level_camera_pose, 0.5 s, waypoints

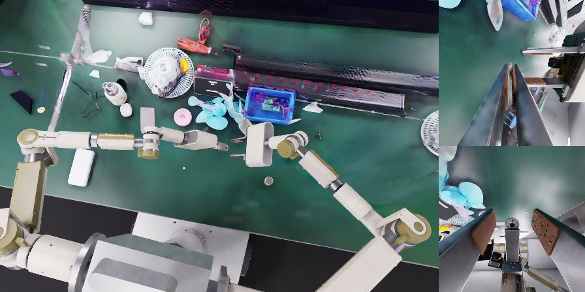R 58 1278 244, -64 76 5, -8 0 -100, 50. L 8 1275 250, 77 64 -5, 64 -77 -6, 3. Camera 1420, 0 98 19, 100 0 0
R515820311436576505492500400050 L502819313577564495564423494003

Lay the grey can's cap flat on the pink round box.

R544822287489599501493500400049 L467823337577564495564423494000
